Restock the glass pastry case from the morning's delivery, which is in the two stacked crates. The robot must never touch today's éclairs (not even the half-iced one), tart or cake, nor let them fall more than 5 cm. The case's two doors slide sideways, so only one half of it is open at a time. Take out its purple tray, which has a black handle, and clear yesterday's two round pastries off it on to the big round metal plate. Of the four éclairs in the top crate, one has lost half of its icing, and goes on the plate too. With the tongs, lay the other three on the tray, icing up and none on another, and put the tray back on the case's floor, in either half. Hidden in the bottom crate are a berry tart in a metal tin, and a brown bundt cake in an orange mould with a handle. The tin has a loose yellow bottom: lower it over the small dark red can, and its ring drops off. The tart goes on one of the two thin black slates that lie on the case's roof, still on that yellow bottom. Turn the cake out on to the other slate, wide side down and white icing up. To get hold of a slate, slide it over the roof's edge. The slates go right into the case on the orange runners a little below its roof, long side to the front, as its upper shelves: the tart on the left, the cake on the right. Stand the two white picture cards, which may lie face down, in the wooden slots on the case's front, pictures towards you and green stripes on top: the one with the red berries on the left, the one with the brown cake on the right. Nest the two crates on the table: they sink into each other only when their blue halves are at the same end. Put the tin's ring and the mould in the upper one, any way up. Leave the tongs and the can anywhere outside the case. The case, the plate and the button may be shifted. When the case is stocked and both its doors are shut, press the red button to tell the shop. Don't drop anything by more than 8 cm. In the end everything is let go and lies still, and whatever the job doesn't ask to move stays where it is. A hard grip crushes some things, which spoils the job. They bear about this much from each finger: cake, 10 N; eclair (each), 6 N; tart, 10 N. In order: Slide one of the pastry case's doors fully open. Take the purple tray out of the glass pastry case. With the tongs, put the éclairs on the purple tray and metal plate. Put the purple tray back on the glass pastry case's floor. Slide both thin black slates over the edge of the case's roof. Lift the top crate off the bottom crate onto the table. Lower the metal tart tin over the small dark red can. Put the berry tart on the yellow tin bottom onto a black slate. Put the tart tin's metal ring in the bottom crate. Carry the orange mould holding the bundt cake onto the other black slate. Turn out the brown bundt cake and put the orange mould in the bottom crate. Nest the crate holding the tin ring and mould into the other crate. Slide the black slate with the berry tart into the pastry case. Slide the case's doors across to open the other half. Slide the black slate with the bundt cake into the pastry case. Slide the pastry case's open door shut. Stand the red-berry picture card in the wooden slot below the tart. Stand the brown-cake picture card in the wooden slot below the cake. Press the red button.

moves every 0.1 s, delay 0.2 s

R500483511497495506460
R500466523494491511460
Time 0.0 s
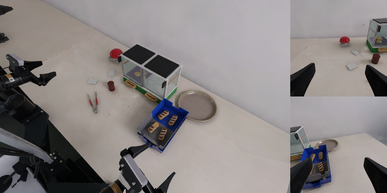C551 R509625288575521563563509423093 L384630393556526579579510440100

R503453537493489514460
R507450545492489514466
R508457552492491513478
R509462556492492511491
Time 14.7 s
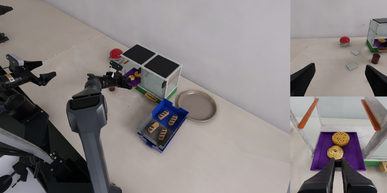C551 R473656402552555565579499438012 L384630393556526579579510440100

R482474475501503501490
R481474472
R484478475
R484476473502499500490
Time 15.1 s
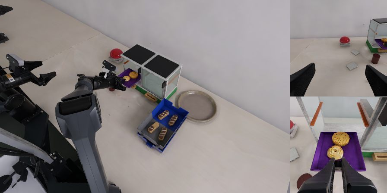C551 R467650393552556565578499438012 L384630393556526579579510440100

R485475470502496500490
R487475471502496500490
R488471472502489500490
R489468471502483500490
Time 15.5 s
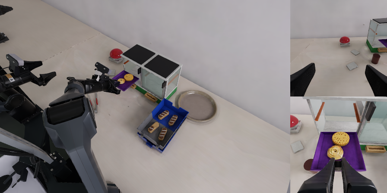C551 R462644382549557566581499441012 L384630393556526579579510440100

R495463466502479500490
R499458463501477500490
R511461468499485501490
R522465475497493501490
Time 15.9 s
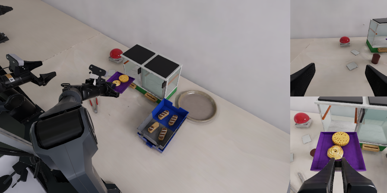C551 R460636371534558574590501457012 L384630393556526579579510440100

R530470478496500502490
R521481485497501502490
R522482486496503502490
R526481486496505503490
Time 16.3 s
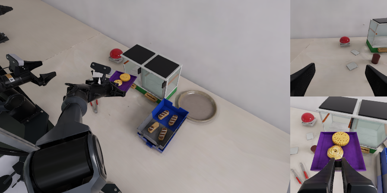C551 R468626363530561573592500462012 L384630393556526579579510440100

R534477483495507503490
R526479489497506502490
R527477490498506501490
R530476490498505502490
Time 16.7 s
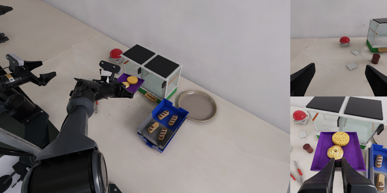C551 R478623357533567566589500455012 L384630393556526579579510440100

R536473489498506502490
R527477492499504502490
R528480496500503501490
R532481499
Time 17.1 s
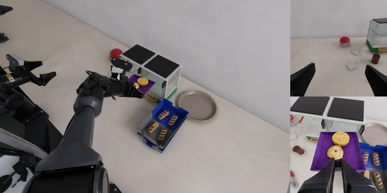C551 R487619354536570561587499450012 L384630393556526579579510440100

R539479500503501499490
R528479502504500499490
R527479506506498499490
R532479509508497498490
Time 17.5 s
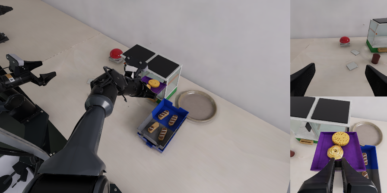C551 R500617351538572558585498447012 L384630393556526579579510440100

R539478511509497498490
R529479511508497498490
R529480512508497498490
R533481512508497497490
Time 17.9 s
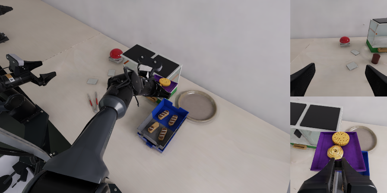C551 R511615351538570561586499448012 L384630393556526579579510440100

R540481513508497497490
R531482512507498497490
R532481512508498497490
R536481512508498497490
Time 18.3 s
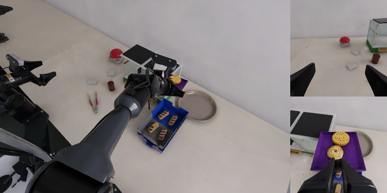C551 R521614352537568563586499450012 L384630393556526579579510440100

R543480512509498496490
R533481511508498496490
R532490512507498497490
R533499514507498498490
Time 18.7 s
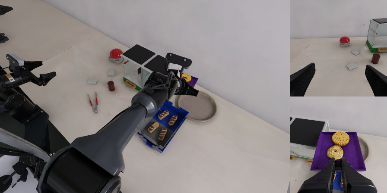C551 R532613353536565566587501452012 L384630393556526579579510440100

R538505515507497498490
R533514515507498499490
R525520514506498499490
R519525514505498500490
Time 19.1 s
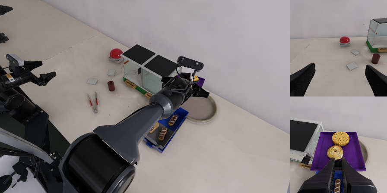C551 R540619356533565569589503455012 L384630393556526579579510440100

R513518510504499500490
R512521509503499501490
R512525510503499501490
R514531511502499502490
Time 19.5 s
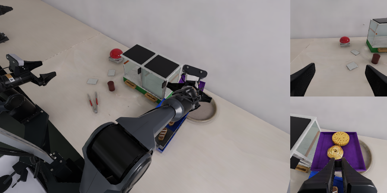C551 R544630359528564572591507459012 L384630393556526579579510440100

R512523508
R511524508502500502490
R511527509503499502490
R512533511503498502490
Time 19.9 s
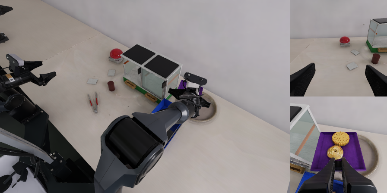C551 R545640361525565572591509460012 L384630393556526579579510440100

R510524509502499502490
R511523510502499506490
R512521512503500510490
R511514512504500509490
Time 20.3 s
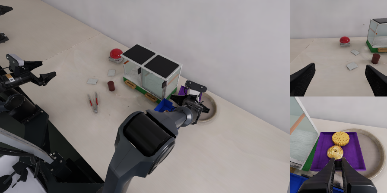C551 R548652362522567571591512461012 L384630393556526579579510440100

R509503511504502514490
R508492511503503518490
R509487511503504522490
R509487509502504523490
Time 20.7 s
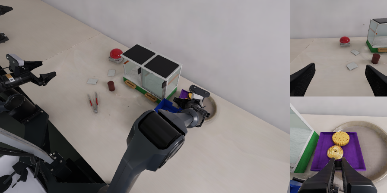C551 R551658364514568572587525459012 L384630393556526579579510440100

R509488507504504524490
R508489505505505524490
R509488504507505524490
R509487503509506523490
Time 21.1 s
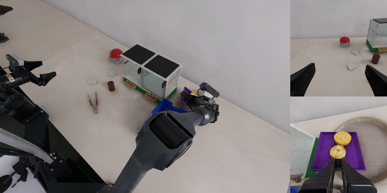C551 R555656365499569572573550453012 L384630393556526579579510440100

R509486503510506522490
R509485504511506520490
R507485505509504514490
R506485505509503513490
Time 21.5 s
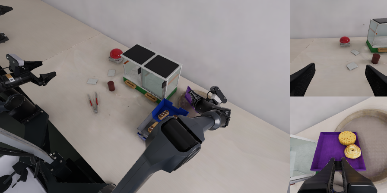C551 R557656364490564576558566452012 L384630393556526579579510440100

R506485505509504513490
R507486505509504514490
R507486505509504513490
R506486505508503511490
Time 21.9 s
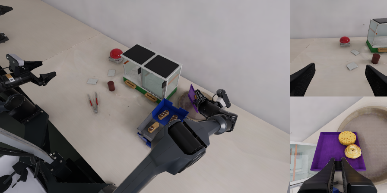C551 R559655364486558580545576453012 L384630393556526579579510440100

R505486505508502510490
R503487505506501507490
R502487505505500504490
R501488505504500502490
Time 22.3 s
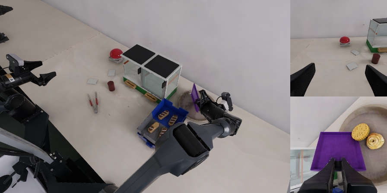C551 R561654364483553583535582455012 L384630393556526579579510440100

R501488505504500501490
R501488504504500500490
R501488504504500500490
R501490504504499500490
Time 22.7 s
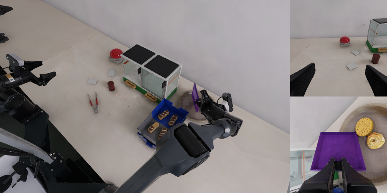C551 R561654364483552583533583455012 L384630393556526579579510440100

R501492503503499500490
R500495501
hold
hold
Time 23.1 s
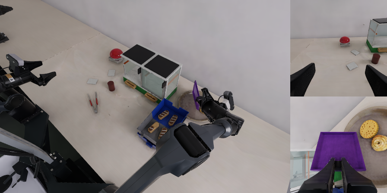C551 R561651365482549585533584458012 L384630393556526579579510440100

hold
hold
R495491499499498492490
R490482497499497485490
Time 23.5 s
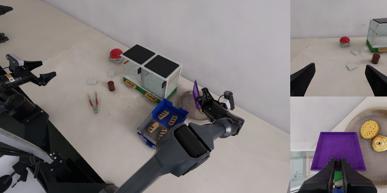C551 R561651365482549585534584458012 L384630393556526579579510440100

R480469491497497481490
R473461485495497480490
R468464481494498485490
R468472478493499490490
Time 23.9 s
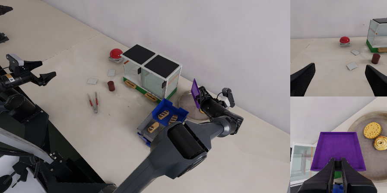C551 R557643362487553584547578458012 L384630393556526579579510440100

R470480477493501494490
R470485475493502495490
R469487474494503496490
R469488473494503496490
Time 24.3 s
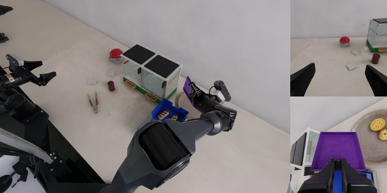C551 R546633355491558581554571455012 L384630393556526579579510440100

R469491473494503496490
R468493472494503496490
R469495471494503496490
R469498471494503496490
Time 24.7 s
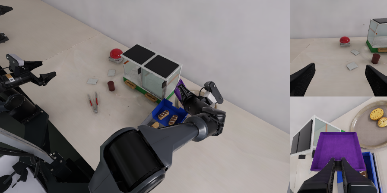C551 R533628345493563578556567451012 L384630393556526579579510440100

R469500470494504496490
R469502470494504496490
R470505469495503496490
R471508469495503496490
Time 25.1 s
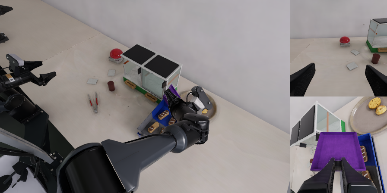C551 R523627336496566575557563447012 L384630393556526579579510440100

R471510469495503495490
R469512475497504492490
R466513481499503489490
R473511488500503490490
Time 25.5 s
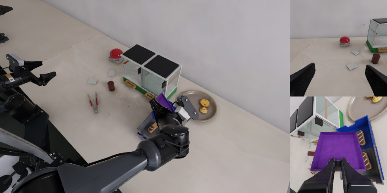C551 R511628327500569573559559444012 L384630393556526579579510440100

R480505506504502487490
R483500522508501484490
R491498522508502486490
R489497523508503484490
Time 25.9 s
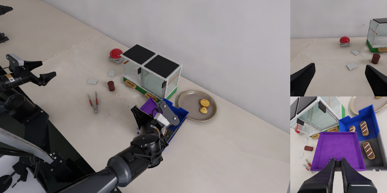C551 R500631327507566575567553447012 L384630393556526579579510440100

R484496525508504481490
R488497518506504484490
R489501508503506483490
R487507501501507481490
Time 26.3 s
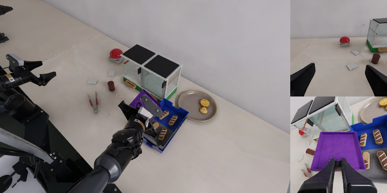C551 R493630336518556581575545452012 L384630393556526579579510440100

R485511491497508477490
R490512483495509475490
R495511484493508474490
R497512488493508474490
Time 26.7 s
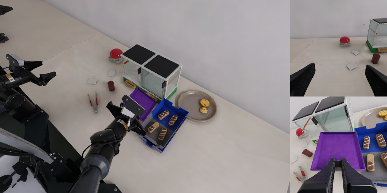C551 R486633335531552579580531449012 L384630393556526579579510440100

R496514506495506479490
R495515521497504485490
R494515532500503490490
R491514538502500493490
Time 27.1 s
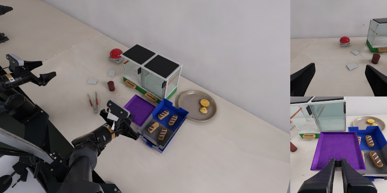C551 R484640334546552571581507442012 L384630393556526579579510440100

R490517538503499494490
R490519537503499495490
R492522534503499496490
R494524532503498497490
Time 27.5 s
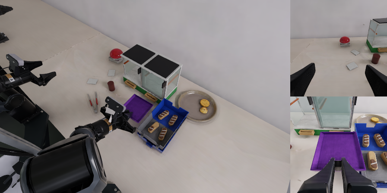C551 R480649344548553570582502442012 L384630393556526579579510440100

R495523528503498497490
R495523525503498497490
R496521521503499498490
R498517518503499498490
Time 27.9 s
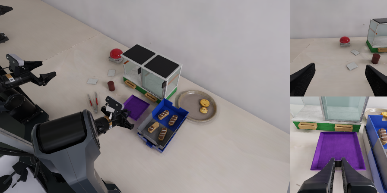C551 R477662352547555569583500444012 L384630393556526579579510440100

R499508514504499498490
R500505511505499497490
R501504509505499497490
R501504508505499497490
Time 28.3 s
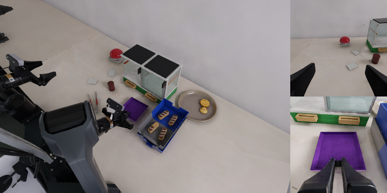C551 R476668355546556568583500444012 L384630393556526579579510440100

R501502508505499497490
R501500508505499497490
R501499508505499497490
R501501507505499498490
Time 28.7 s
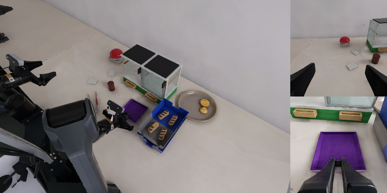C551 R476671355546556569583500444012 L384630393556526579579510440100

R501503506504499498490
R501503504503499498490
R500502503502499498490
R500501503
